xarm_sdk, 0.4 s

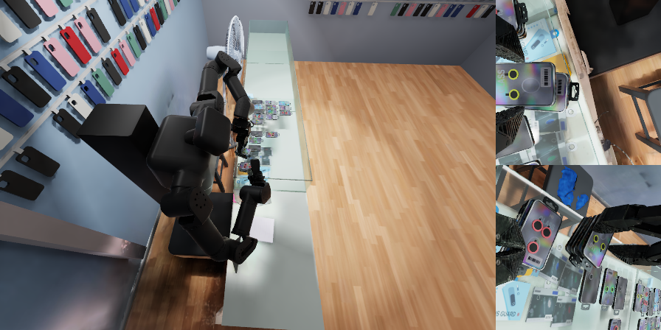R 219 169 203, -21 74 -64, 96 29 1, 0. L 160 308 218, 1 0 -100, 33 95 0, 54. Camera 224 -425 1208, -2 53 -85, 100 5 0
right.set_servo_cartesian([219.1, 168.6, 203.5, 178.7, -50.4, 107.8])
right.set_gripper_position(0)
left.set_servo_cartesian([159.9, 308.5, 217.9, -180.0, 0.4, 161.0])
left.set_gripper_position(487)

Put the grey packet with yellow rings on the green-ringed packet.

right.set_servo_cartesian([218.2, 166.4, 199.6, 179.6, -49.9, 106.9])
left.set_servo_cartesian([155.0, 318.2, 212.1, -180.2, -0.1, 158.0])
left.set_gripper_position(422)
